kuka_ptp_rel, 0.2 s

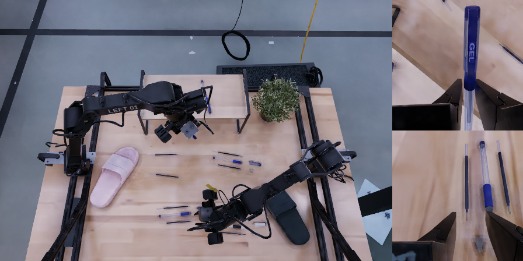R joints 28 118 66 4 15 16, -194 6 43, -7 70 -71, 99 10 1, 25. L joints 13 112 109 -76 -4 62, 98 54 200, 12 -19 -97, -63 75 -22, 9. Camera -300 20 1051, 41 -1 -91, 0 -100 1

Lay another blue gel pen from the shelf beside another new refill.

R: GRIP(26.4)
L: PTP_REL {A1 -0.69, A2 0.42, A3 -0.71, A4 0.46, A5 0.21, A6 -2.07}
L: GRIP(0.0)
